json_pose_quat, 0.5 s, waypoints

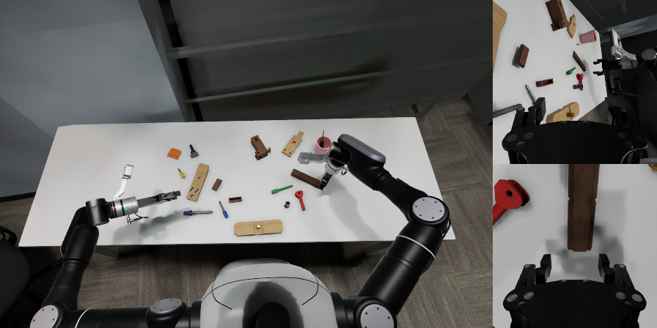R 479 -292 72, 2 2 -100, 88 -48 0, 53. L 400 295 204, 31 -88 -36, -14 -41 90, 65. Camera 59 29 1159, 43 0 -90, -5 -100 -2
{"right": {"position": [0.479, -0.292, 0.072], "rotation": [0.004, -0.861, -0.508, -0.012], "gripper": 0.053}, "left": {"position": [0.400, 0.295, 0.204], "rotation": [0.540, 0.823, 0.028, 0.172], "gripper": 0.065}}

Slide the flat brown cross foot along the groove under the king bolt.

{"right": {"position": [0.485, -0.292, 0.050], "rotation": [0.005, -0.870, -0.492, 0.001]}, "left": {"rotation": [0.540, 0.824, 0.028, 0.172], "gripper": 0.066}}
